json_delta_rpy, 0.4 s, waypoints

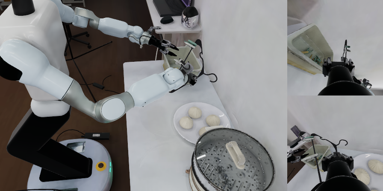R 760 83 188, 64 59 -49, 47 -81 -35, 6. L 692 319 208, 82 -52 -24, 3 -38 93, 63. Camera 357 -862 974, 8 72 -69, 99 -11 0

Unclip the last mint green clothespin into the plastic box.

{"right": {"position": {"x": -0.1, "y": -0.2, "z": -0.2}, "grip": 0.00}, "left": {"position": {"x": 22.2, "y": 24.5, "z": 78.9}, "rotation": {"roll": 0.4, "pitch": -0.1, "yaw": -0.1}, "grip": 0.47}}
